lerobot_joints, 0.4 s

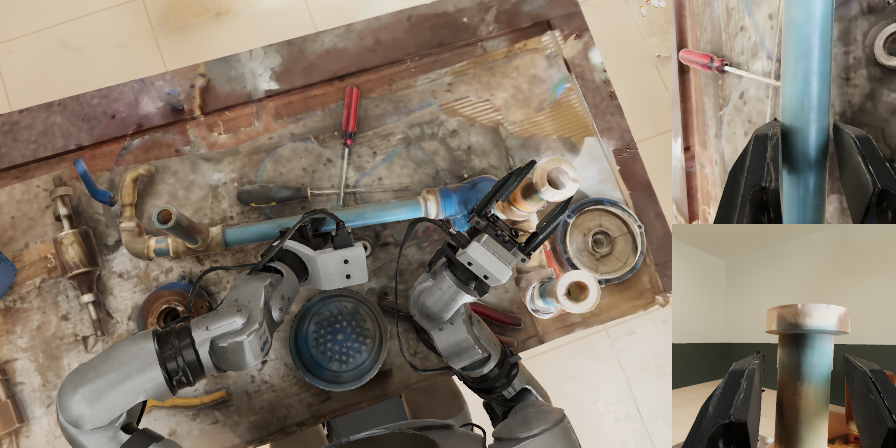R joints -12 -12 18 -42 -19 29 -71, 243 -248 201, 45 -73 51, -85 -53 -2, 43. L joints -89 51 -82 -30 -39 50 -5, 304 -24 33, 48 -54 -69, -78 10 -62, 28. Camera 160 3 761, 19 -6 -98, -30 -95 0
{"right_j1.pos": -11.5, "right_j2.pos": -12.2, "right_j3.pos": 17.7, "right_j4.pos": -41.7, "right_j5.pos": -18.5, "right_j6.pos": 28.9, "right_j7.pos": -71.2, "right_grip.pos": 54, "left_j1.pos": -89.5, "left_j2.pos": 51.1, "left_j3.pos": -82.0, "left_j4.pos": -29.6, "left_j5.pos": -38.5, "left_j6.pos": 50.1, "left_j7.pos": -4.6, "left_grip.pos": 36}

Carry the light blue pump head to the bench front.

{"right_j1.pos": -9.3, "right_j2.pos": -12.1, "right_j3.pos": 18.1, "right_j4.pos": -40.4, "right_j5.pos": -17.4, "right_j6.pos": 29.6, "right_j7.pos": -72.1, "right_grip.pos": 0, "left_j1.pos": -88.2, "left_j2.pos": 50.7, "left_j3.pos": -82.8, "left_j4.pos": -29.6, "left_j5.pos": -38.4, "left_j6.pos": 49.9, "left_j7.pos": -4.1, "left_grip.pos": 0}
